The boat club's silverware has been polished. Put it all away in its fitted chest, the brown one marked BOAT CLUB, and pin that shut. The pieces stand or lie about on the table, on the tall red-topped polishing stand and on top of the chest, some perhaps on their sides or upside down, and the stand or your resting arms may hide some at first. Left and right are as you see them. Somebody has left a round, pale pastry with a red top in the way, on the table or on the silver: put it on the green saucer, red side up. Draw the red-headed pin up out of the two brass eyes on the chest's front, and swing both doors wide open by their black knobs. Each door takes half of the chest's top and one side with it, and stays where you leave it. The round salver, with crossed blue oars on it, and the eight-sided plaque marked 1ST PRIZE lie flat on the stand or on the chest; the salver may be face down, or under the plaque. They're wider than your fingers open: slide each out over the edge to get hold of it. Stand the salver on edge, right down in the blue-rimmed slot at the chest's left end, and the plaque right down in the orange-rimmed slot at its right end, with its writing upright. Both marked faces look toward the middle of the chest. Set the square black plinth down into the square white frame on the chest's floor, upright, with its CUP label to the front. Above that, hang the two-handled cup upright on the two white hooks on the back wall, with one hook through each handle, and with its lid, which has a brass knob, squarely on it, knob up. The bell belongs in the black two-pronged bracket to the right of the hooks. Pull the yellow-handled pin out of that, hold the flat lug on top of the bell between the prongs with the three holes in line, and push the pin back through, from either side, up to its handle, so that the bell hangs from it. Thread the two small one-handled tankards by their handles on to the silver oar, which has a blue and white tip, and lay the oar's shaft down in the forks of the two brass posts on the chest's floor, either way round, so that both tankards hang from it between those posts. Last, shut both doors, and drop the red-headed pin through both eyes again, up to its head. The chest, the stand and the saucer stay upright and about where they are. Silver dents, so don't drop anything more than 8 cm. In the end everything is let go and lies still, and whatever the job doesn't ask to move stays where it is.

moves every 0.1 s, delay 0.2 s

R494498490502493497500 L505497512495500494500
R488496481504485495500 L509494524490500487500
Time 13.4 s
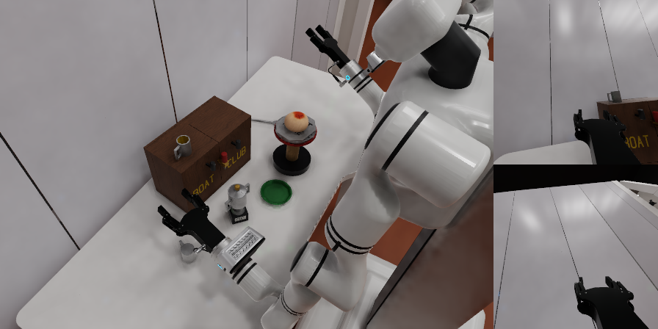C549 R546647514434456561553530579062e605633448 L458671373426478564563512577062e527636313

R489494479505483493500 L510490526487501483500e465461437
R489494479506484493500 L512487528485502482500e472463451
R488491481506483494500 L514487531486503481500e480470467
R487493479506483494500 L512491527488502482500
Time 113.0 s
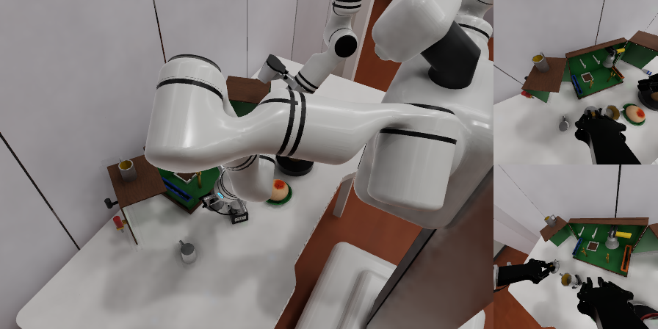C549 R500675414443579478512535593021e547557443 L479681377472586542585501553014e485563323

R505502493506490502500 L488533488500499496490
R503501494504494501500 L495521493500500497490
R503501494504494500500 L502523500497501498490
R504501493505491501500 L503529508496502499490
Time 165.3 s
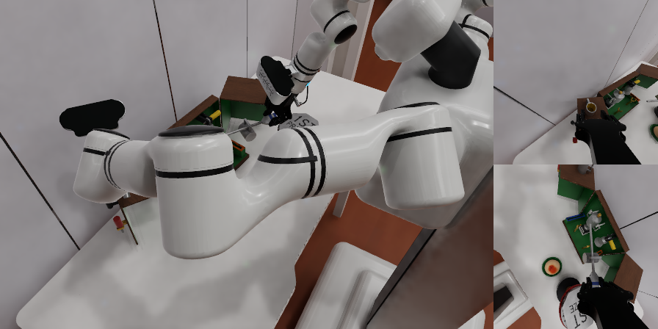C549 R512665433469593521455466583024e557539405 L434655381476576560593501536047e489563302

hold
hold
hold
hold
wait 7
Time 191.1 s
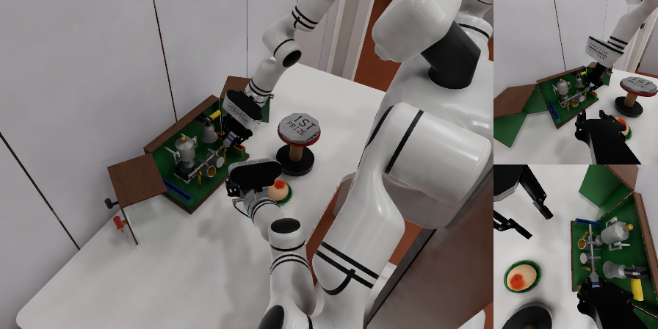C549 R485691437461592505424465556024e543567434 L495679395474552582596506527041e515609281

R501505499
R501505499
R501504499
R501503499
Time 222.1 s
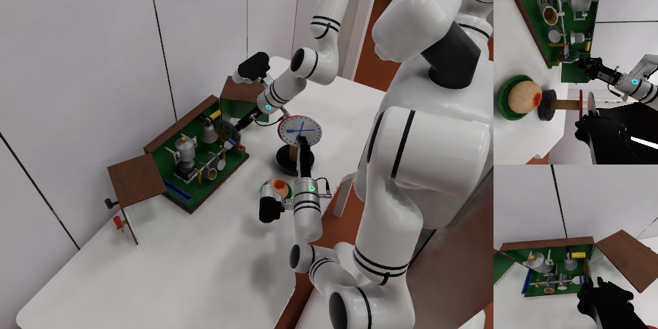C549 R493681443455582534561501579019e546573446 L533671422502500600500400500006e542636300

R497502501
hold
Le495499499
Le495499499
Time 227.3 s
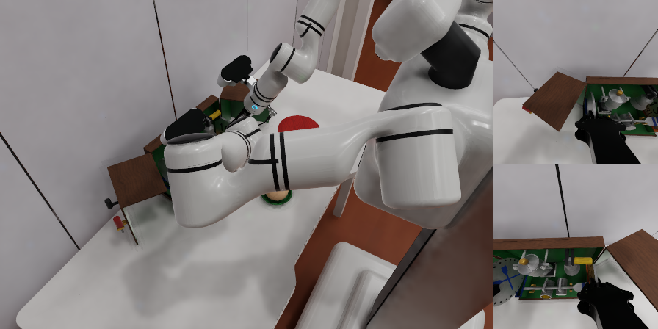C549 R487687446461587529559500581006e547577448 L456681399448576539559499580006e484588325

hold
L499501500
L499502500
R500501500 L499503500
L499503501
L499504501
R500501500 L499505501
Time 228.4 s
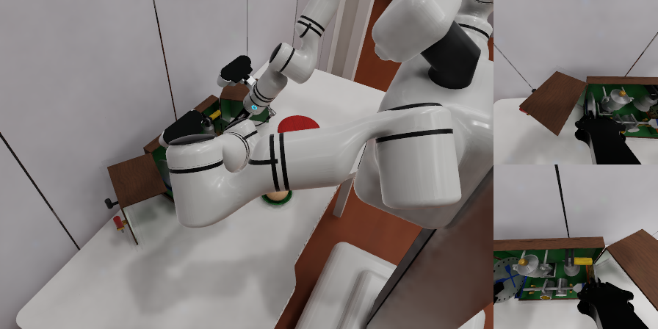C549 R487688446461587529559500581006e547577448 L455683400448576539559499580006e485589326

hold
hold
R500500500500500499514 L499502500
R500500500500500499512 L498504501
R500500500500501500509 L499506501
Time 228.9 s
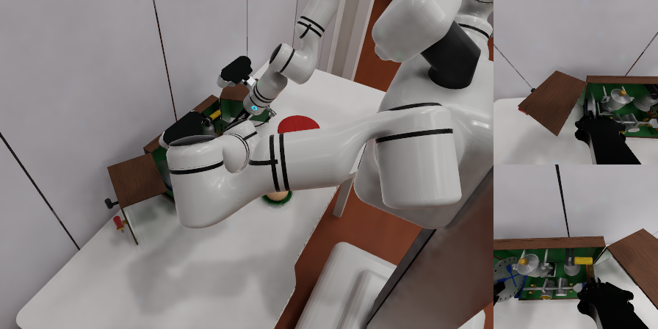C549 R487688446461588529559499581008e546577448 L455684400448576539559499580006e485590326

L500507500
L501505500
R501497499 L500504500
R502495498 L500505500
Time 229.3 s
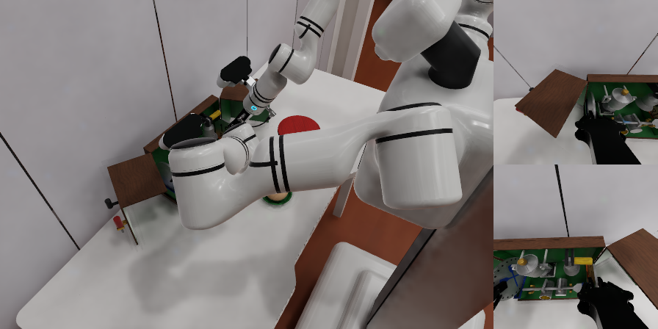C549 R487688446461587529559500581017e546577447 L454686400448576539560500580006e485592326

R502495499 L500505499
R502494500 L501505500
R502493500 L500505500
R501494500 L501505500
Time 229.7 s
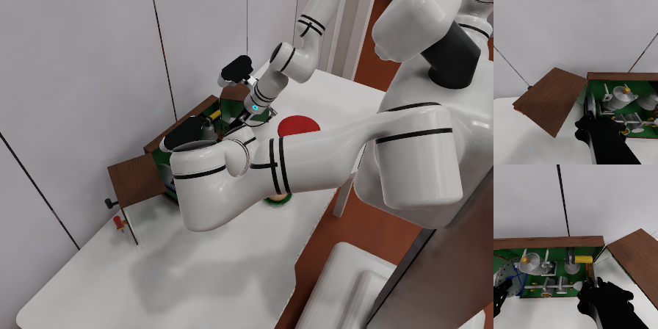C549 R488686445461588529559499581017e546576447 L454688400448576539559500580006e486593326

R501494500 L500504499
R502493499 L500504500
R501494500 L500504500
R500496501 L500502500
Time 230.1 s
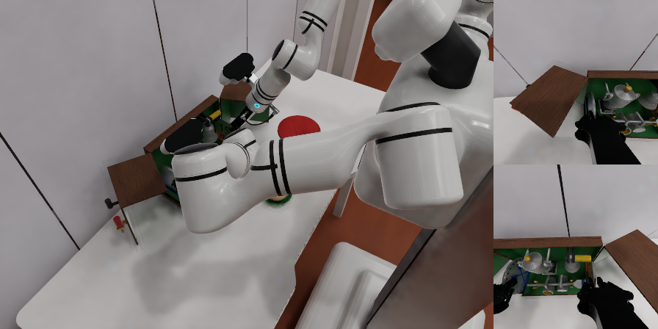C549 R489684444461588529559499581017e546574448 L454689400448576539559500580006e486594326

hold
hold
hold
hold
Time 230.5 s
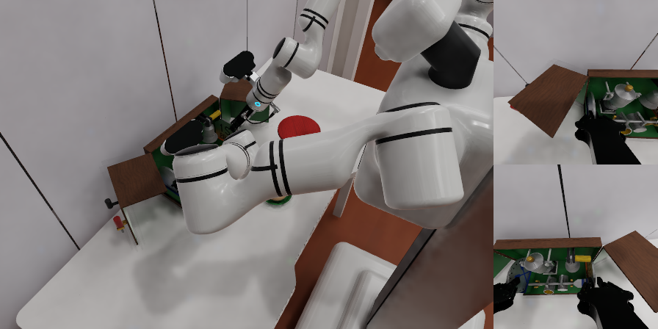C549 R489683444461588529559499581017e547572448 L454690400448576539560500580006e486595326

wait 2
R503493498 L500500500500500500514
R506486495 L500500500500500500512
R515483493499499501500 L506491495500500500509
R524482491499499502500 L512482490
R526482492499499502500 L511479488
R524482496499497502500 L511483480
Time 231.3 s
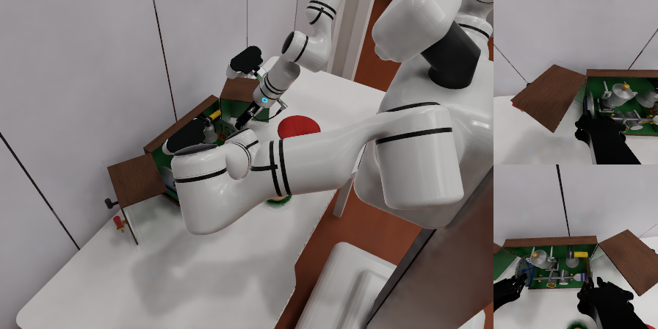C549 R497677441461588527559501580017e548567450 L458686398449576539560499580016e486593324

R525482501499497502500 L514486473
R524481503499497502500 L513489469
R520484514499495500508 L503488467499500502507
R516486526500493499508 L494486465499501504507
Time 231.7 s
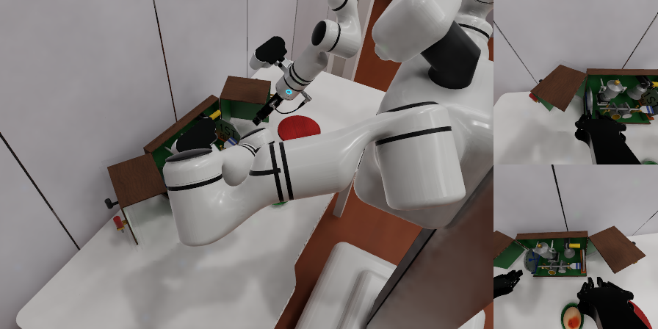C549 R508670439457587524556505583017e553559456 L464680390449576539560499580016e485588317

R515487531500494500505 L490486466499501504505
R511490530499494500491 L485489470500502504492
R507492534500493499490 L478489473500503504491
R506492535500494499494 L476490472499503504494
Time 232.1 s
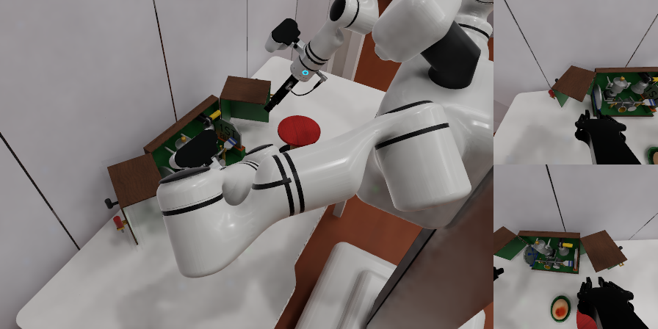C549 R514665449456588518546504589021e563552466 L461675377446574541562502578021e487582305

R505492535499494499500 L472489476500504504500
R505493535499493499500 L470491479500506503500
R505493535499494499500 L469490481500506502500
R504494533500494500500 L469491485500507501500
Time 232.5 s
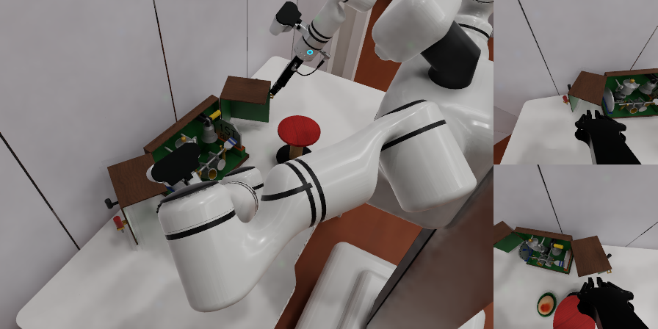C549 R516663464457589513534503594015e575545473 L451671368446571545567505574015e492574294

R501494533500492501500 L467492489501509500500
R503496532500491500500 L468493490501509499500
R496500525500491502500 L470496491500510498500
R490505514500490503500 L472497495501510498500
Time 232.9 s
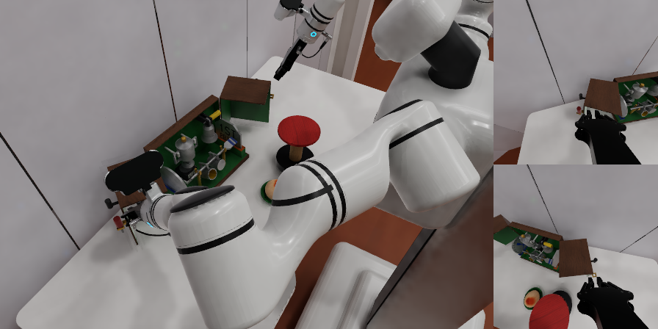C549 R519662479457590509524502597015e580541473 L436667363451570552575504565015e495570289

R497512512500491502500 L478499498501509498500
R499510511501493501500 L487503499501507497500
R498512505501495501500 L493507505501505498500
R495514500501494502500 L498510509501504499500
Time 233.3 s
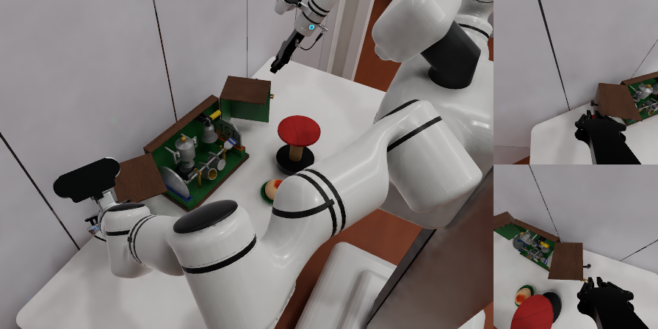C549 R516663485453588504511502599015e579543474 L425665360459571558583502556015e495574289

R499515500500496502500 L501510510501504499500
R501513502501498501500 L499508508
R501510501501498501500 L499506507
R500509501500498501500 L499505507500502500500
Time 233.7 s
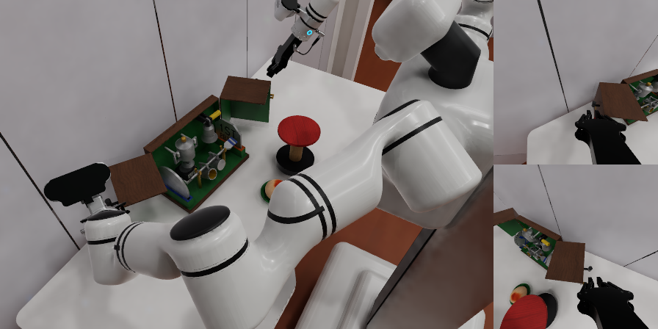C549 R513668484449586502504501600015e581549478 L423669362462570560585501553015e493579291

R500509502500498500500e500509504 L499505505500503500500
R498508500500497501500 L499505505
R498508498501496501500 L500505506
R502507500 L500503505
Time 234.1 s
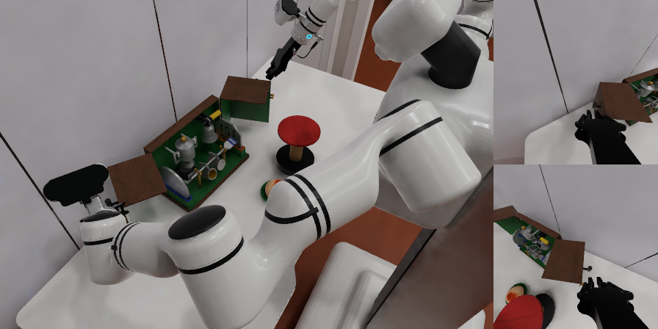C549 R512670485447585500501500600015e583553481 L423671363463571561586501551015e493582293

R501503500 L500501503e501506500
hold
L502503499
L502502500
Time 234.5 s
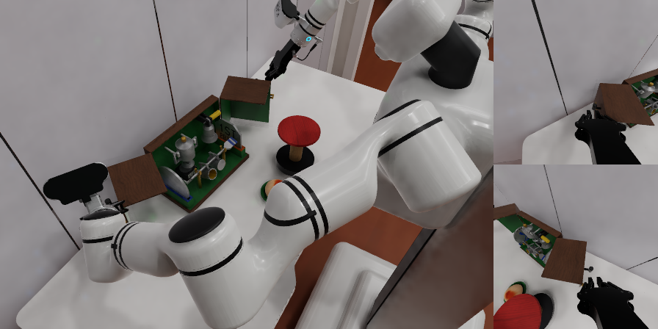C549 R512671485447585500499499600015e583555482 L422671365463570561586501551015e492584293

hold
hold
hold
hold
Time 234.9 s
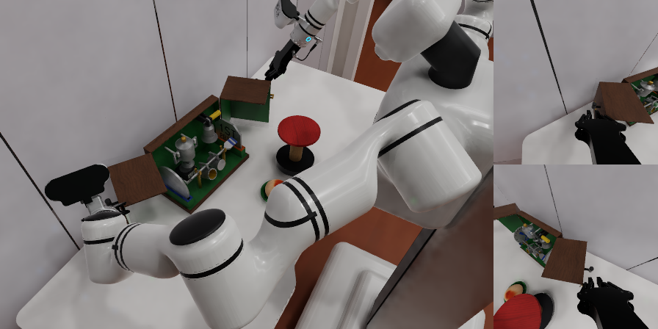C549 R512672485447585500499499600015e583555482 L423672365464570561586501550015e493584293

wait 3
R499501493 L506500503500501499500
R498501486 L513500506
R507501477499502500500 L525500501500498500500
R516501473500505500500 L534501496500496500500
R517502475499504499500 L528501492
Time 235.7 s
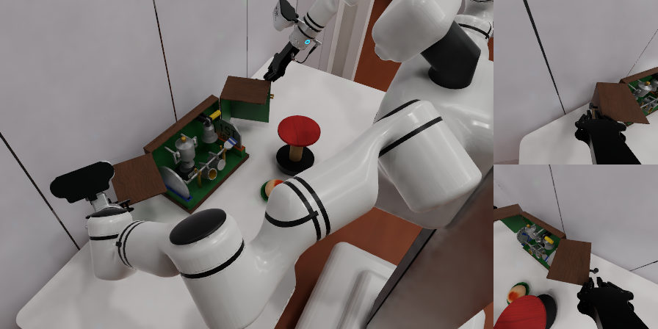C549 R512671480447585501501499600014e586557483 L428671366463570561586501552014e494582291

R514503476499504499500 L528501495500497499500
R510501472500505500500 L532500497500495500500
R509502471499503500500 L528501498500497499500
R505502470499503500500 L526500502500496500500
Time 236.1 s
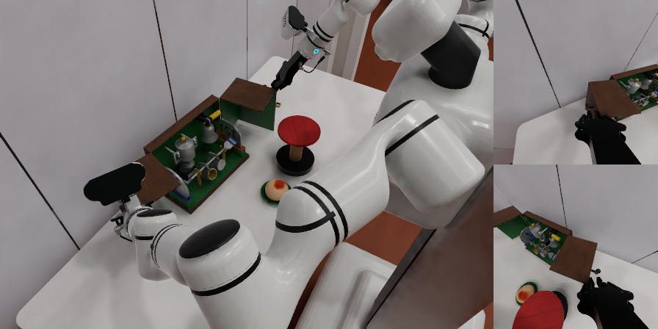C549 R517671469447585505508499600014e592564487 L441672365459570559582500557013e497577286

R502501467500505500500 L530500505500495500500
R500501467e480514496 L527499508500497499500
R496500467499502500500e473513492 L523497511500496500500
R492498466500504500500 L527497515500495501500
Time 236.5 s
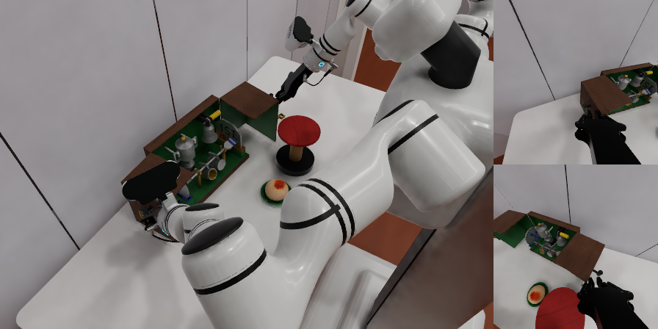C549 R519672457448585507514500599014e588572486 L452672366457571556579499561013e497575286

R491498466 L526498516
R488498469500502501500 L523499519501497500500
R485499469500505500500 L524499522500495500500e485516525
R485499470 L525499524e486515525
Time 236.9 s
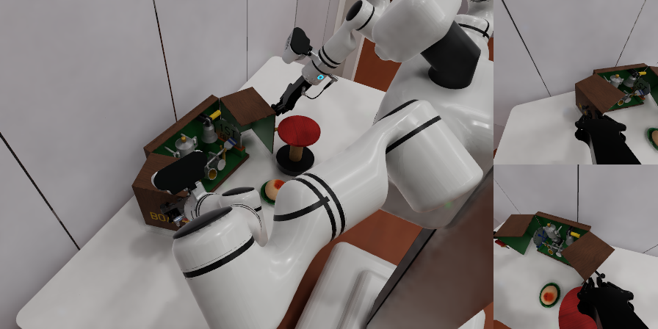C549 R517672447449585512522499598014e577577481 L461672370451570552574501567013e494577290

R492498486 L521498527501498500500
R498499496 L520498528501496501500
R499499499 L521498528501498500500
R499499499 L518499529501498500500
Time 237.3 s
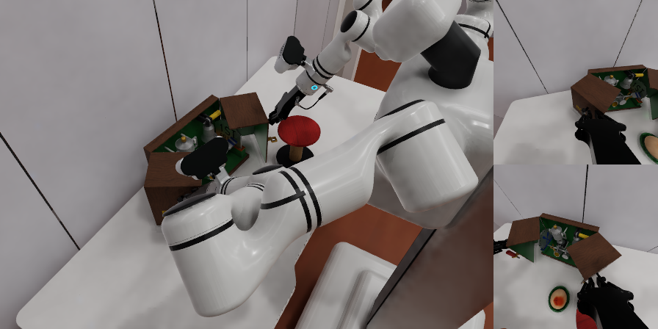C549 R513672439449585512523500597014e569581477 L470672380449571549570501572013e490585301

R499499499 L517499532501496500500
R499499499 L515499530
R499499499 L512499531501498500500
L508499533500496500500
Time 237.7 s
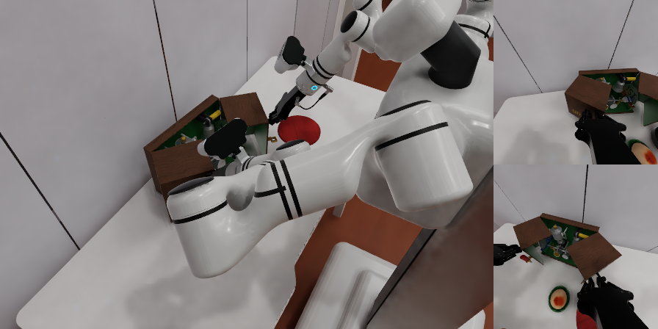C549 R513672439449585512523500597014e569581476 L476672391447570547566500575013e487595316

L508498531500497500500e503509540
L506499531500497500500
L505499535500496500500
L504498524
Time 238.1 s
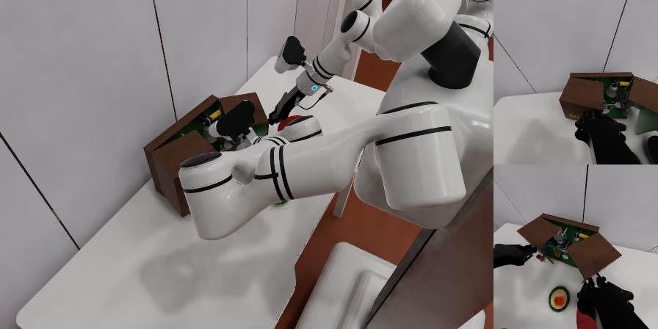C549 R513672439449585512523500597014e569581476 L478672402444571543561500579013e488600330

L501499513
L493501507
L494499506
L495498503
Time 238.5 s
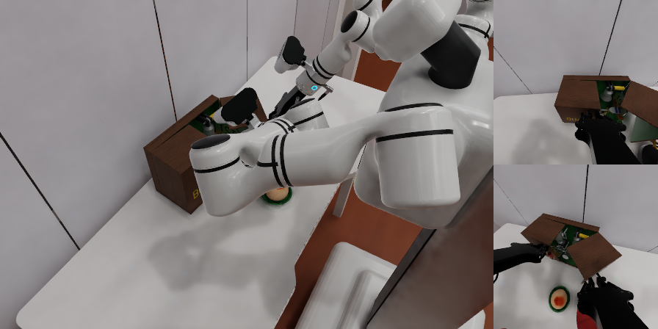C549 R513672439449585512523500597014e569581476 L479672410444571542560500580014e490601338

L494498502
L494498502
L494498501
L494497501
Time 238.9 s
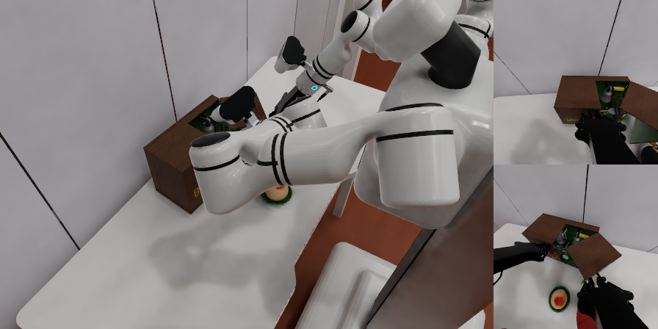C549 R513672439449585512523500597014e569581476 L478673410444572542560500580014e490601338

L503497495501500502500
L511497489502501503500
L512500491
L511500494503505504500
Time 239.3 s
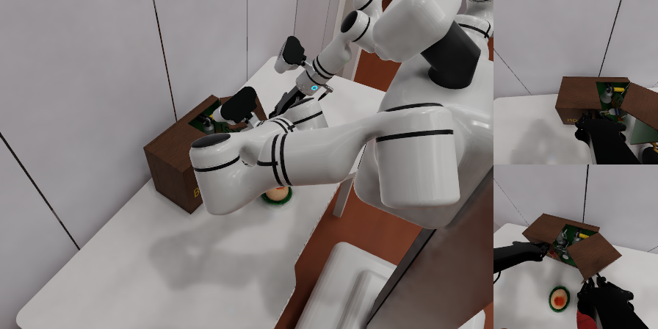C549 R513672439449585512523500597014e569581476 L480671408443570543560500580014e490602337

L511499495506508506500
L509501496504506503500
L505501500505507505511
L506503502507509507511
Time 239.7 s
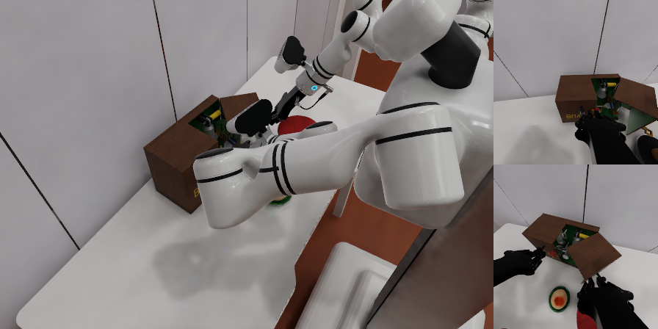C549 R513672439449585512523500597014e569581476 L485672406443564551566499575014e491606334

L504504501504506504507
L501503503503504503500
L501504503503504504500
L502506503503504503500
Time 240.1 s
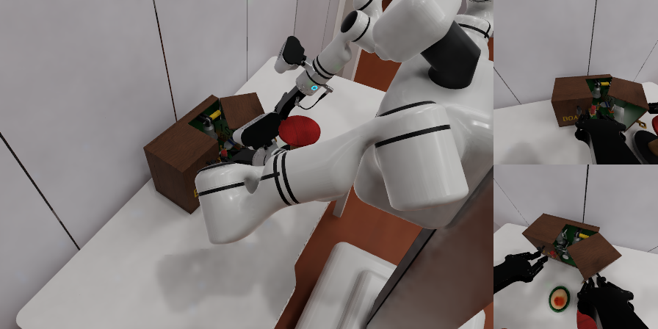C549 R513672439449585512523500597014e569581476 L486673407444556561574499568024e492608330

L503505505503504503500
L502505504503504503500
L502504502502503502500
hold
